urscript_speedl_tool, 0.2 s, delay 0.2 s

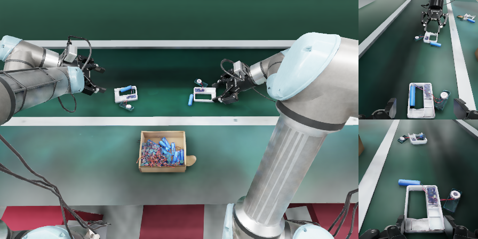R 146 857 573, -74 67 1, 4 3 100, 63. L -271 764 563, 73 68 12, 18 -2 -98, 87. Camera 869, 0 88 47, 100 0 0

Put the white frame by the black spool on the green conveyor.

speedl(in_tool([0.000, 0.000, 0.000, 0.00, 0.00, 0.00]), a=5) # right
rq_move(109) # right
speedl(in_tool([0.027, 0.005, 0.071, -0.07, -0.19, -0.31]), a=5) # left
rq_move(0) # left
